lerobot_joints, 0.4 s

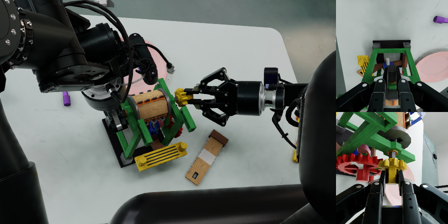R joints 48 -45 20 86 7 21 -22, 389 -105 159, 33 79 -52, 69 18 71, 22. L joints -115 19 42 -94 76 -25 -17, 340 74 170, 7 -29 -95, 97 25 0, 16. Camera 3 203 857, 42 -30 -85, -15 -95 27
{"right_j1.pos": 47.7, "right_j2.pos": -44.6, "right_j3.pos": 20.5, "right_j4.pos": 85.5, "right_j5.pos": 6.7, "right_j6.pos": 21.3, "right_j7.pos": -21.9, "right_grip.pos": 26, "left_j1.pos": -114.9, "left_j2.pos": 19.3, "left_j3.pos": 42.5, "left_j4.pos": -94.0, "left_j5.pos": 76.4, "left_j6.pos": -24.9, "left_j7.pos": -17.0, "left_grip.pos": 18}

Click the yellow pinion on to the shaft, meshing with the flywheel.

{"right_j1.pos": 48.6, "right_j2.pos": -43.7, "right_j3.pos": 20.4, "right_j4.pos": 82.1, "right_j5.pos": 7.4, "right_j6.pos": 26.0, "right_j7.pos": -23.9, "right_grip.pos": 9, "left_j1.pos": -114.9, "left_j2.pos": 19.9, "left_j3.pos": 42.5, "left_j4.pos": -94.5, "left_j5.pos": 76.9, "left_j6.pos": -24.0, "left_j7.pos": -17.2, "left_grip.pos": 0}
